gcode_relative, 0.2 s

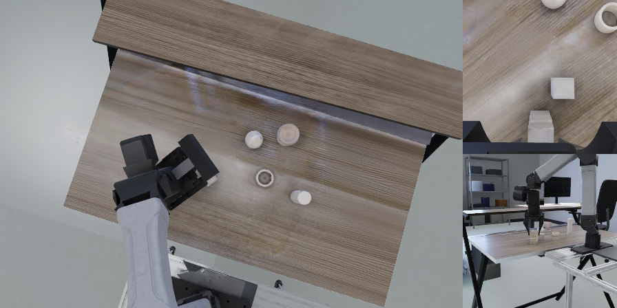R 242 144 48, 26 -21 -94, -62 -79 1, 45. Camera 276 18 848, 9 3 -100, 29 -96 0

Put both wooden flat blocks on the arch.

G91 G1 X0.6 Y0.2 Z2.0 A0.2 B-0.3 C0.0 S52.0
